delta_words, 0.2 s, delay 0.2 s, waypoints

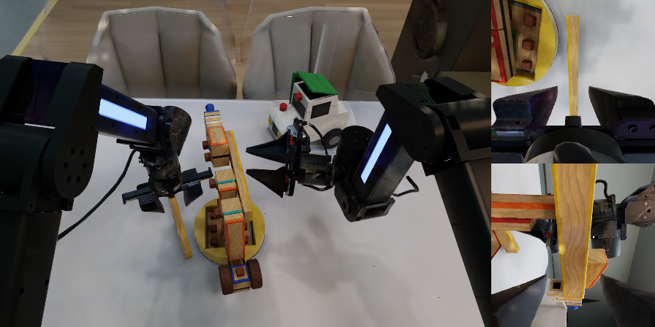R 12 522 441, -99 0 14, 0 -100 1, 59. L -147 634 419, -2 100 9, -94 1 -33, 43. Camera 702, 0 76 64, 100 0 0

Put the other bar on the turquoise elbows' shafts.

R left 1 up 1 tipaway 0 close 1 L down 14 away 1 tipaway 0 close 1
